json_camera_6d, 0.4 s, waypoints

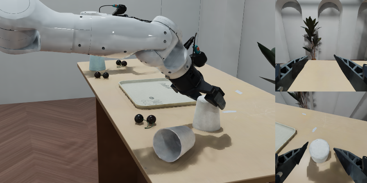R 194 29 980, 58 56 60, 58 24 -78, 80. L 40 -301 1584, 95 -8 30, 31 29 -91, 80. Camera 387, 0 -96 -30
{"right": {"position": [0.194, 0.029, 0.980], "rotation": [0.576, -0.796, 0.184, 0.579, 0.239, -0.779], "gripper": 0.080}, "left": {"position": [0.040, -0.301, 1.584], "rotation": [0.010, -0.954, -0.298, 0.309, 0.287, -0.907], "gripper": 0.080}}

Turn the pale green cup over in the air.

{"right": {"position": [0.196, 0.029, 0.983], "rotation": [0.577, -0.795, 0.185, 0.580, 0.240, -0.778], "gripper": 0.040}, "left": {"position": [0.040, -0.301, 1.584], "rotation": [0.010, -0.954, -0.298, 0.309, 0.287, -0.907], "gripper": 0.080}}
